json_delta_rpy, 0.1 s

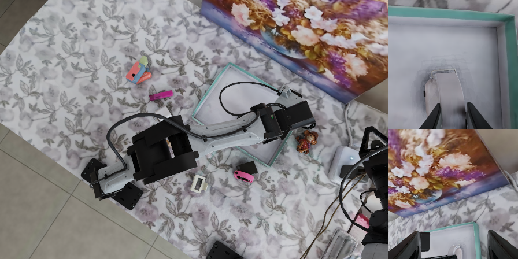R 443 -278 250, 83 37 -42, 1 -76 -65, 58. L 445 -97 54, 49 -14 -86, -3 -99 14, 21. Camera 161 21 769, 16 11 -98, 53 -85 -1

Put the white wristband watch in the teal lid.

{"left": {"grip": 0.41}}
